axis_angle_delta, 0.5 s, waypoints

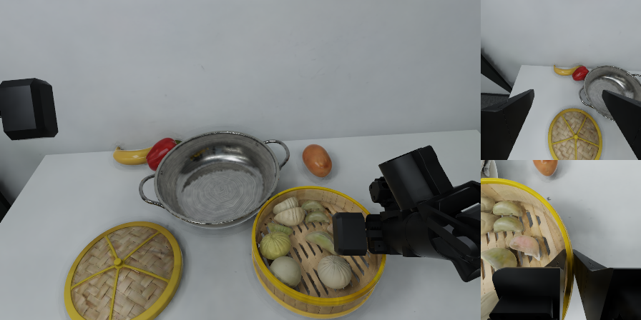R 302 -205 80, 52 6 -85, -3 -100 -9, 5. L 357 306 335, 76 3 -65, 3 -100 -1, 86. Camera 35 3 549, 71 3 -70, -3 -100 -8

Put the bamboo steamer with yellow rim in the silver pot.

right position: 0.2 0.1 5.9; rotation: 0.70 -0.71 -0.08 0.7; gripper: 0.0
